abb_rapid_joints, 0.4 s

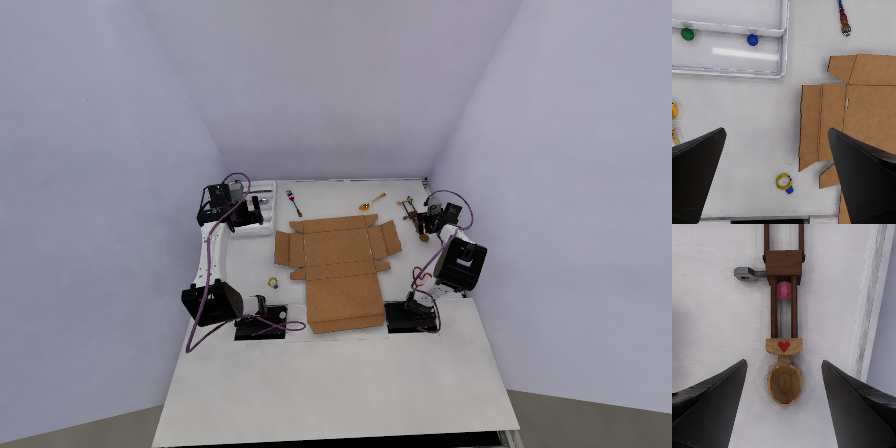R joints -27 93 52 -6 -22 -30, 375 -439 85, 74 5 -67, 17 -98 11, 67. L joints 10 76 75 -49 9 -1, 330 339 233, 66 -4 -75, 10 -99 14, 93. Camera -167 16 957, 54 -3 -84, -3 -100 1
T_ROB_R: MoveAbsJ [-26.5,92.6,51.5,-5.9,-21.9,-30.4], vmax, fine, tool0;
T_ROB_R: g_MoveTo 67.3;
T_ROB_L: MoveAbsJ [10.0,76.1,74.6,-48.6,9.4,-1.4], vmax, fine, tool0;
T_ROB_L: g_MoveTo 93.4;

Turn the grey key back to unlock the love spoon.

T_ROB_R: MoveAbsJ [-26.1,97.5,50.5,-0.2,-21.9,-30.5], vmax, fine, tool0;
T_ROB_R: g_MoveTo 66.4;
